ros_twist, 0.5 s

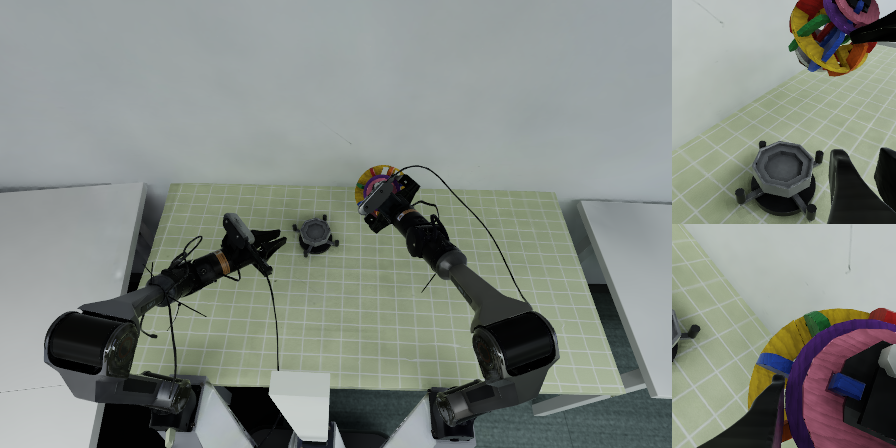R 442 -142 227, 85 29 -45, 52 -63 58, 90. L 329 100 191, 61 -75 -24, -77 -63 0, 19. Camera -128 -32 944, 55 0 -83, 3 -100 2

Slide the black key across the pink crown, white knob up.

right_twist: {linear: {x: 0.032, y: -0.011, z: -0.068}, angular: {x: 0.49, y: 0.85, z: -0.63}}
right_gripper: {position: 0.049}
left_twist: {linear: {x: 0.000, y: 0.000, z: 0.000}, angular: {x: 0.00, y: 0.00, z: 0.00}}
left_gripper: {position: 0.018}
